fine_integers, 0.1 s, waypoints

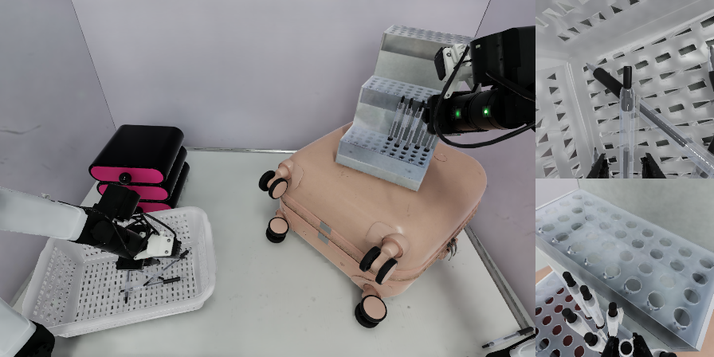R 372 -298 383, 83 7 -55, 11 -99 4, 9. L 281 282 25, 34 -32 -88, -93 1 -36, 23. Camera -176 8 685, 76 1 -65, 3 -100 2
37238,-29778,38305,-27416,-1808,-14789,871,28104,28246,2538,-20565,22100,-7518,2333

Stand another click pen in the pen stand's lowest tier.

37157,-29712,38402,-27358,-1940,-14898,2148,28099,28246,2536,-20538,22227,-7679,0
